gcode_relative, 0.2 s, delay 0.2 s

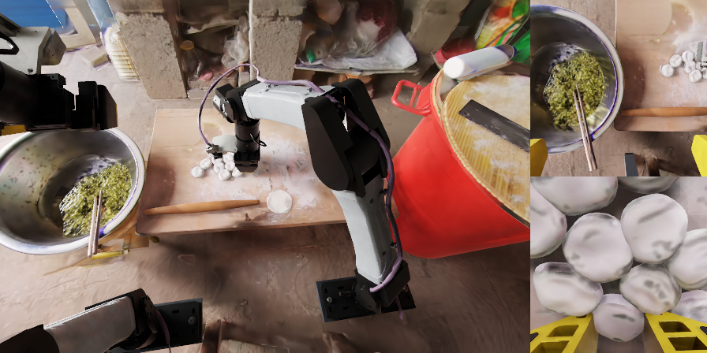R 374 -2 12, 0 0 -100, 99 -12 0, 26. L 273 272 314, 44 -1 -90, 1 -100 1, 94. Camera -10 39 601, 49 -13 -86, -13 -99 7

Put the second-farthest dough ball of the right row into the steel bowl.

T1 G91 G1 X-0.6 Y0.0 Z18.1 A0.0 B0.0 C0.0 S25.3
T2 G91 G1 X0.0 Y0.0 Z0.0 A0.0 B0.0 C0.0 S94.4
